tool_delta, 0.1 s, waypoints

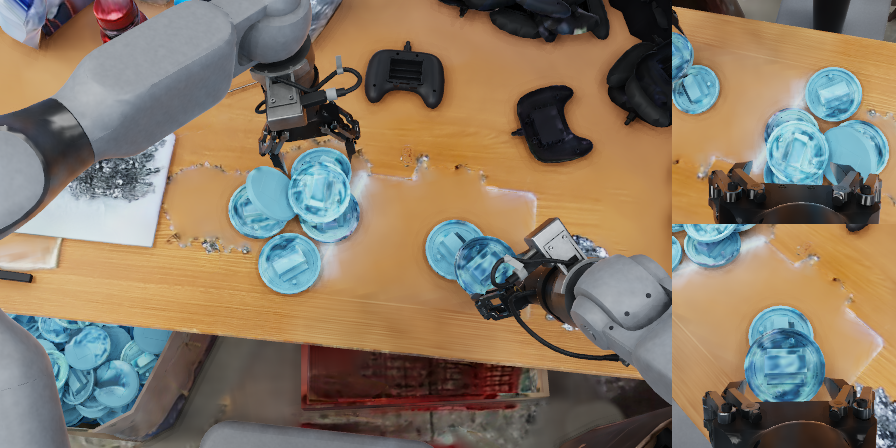R 219 1092 277, -26 91 31, 77 0 64, 85. L -25 1037 420, 16 97 -19, -98 14 -13, 87. Camera 1142, 0 95 31, 100 0 0

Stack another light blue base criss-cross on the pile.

R501500500500500499494 L488502502496493505501
